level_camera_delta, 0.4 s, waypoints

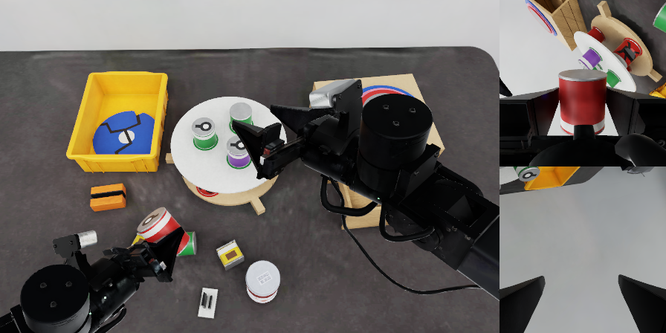R 9 402 311, -77 21 61, -63 -44 -64, 76. L -123 539 202, 54 34 77, -69 71 17, 49. Camera 734, -1 86 51, 100 1 0

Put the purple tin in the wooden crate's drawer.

R473556574478499446501 L472509582540513541456
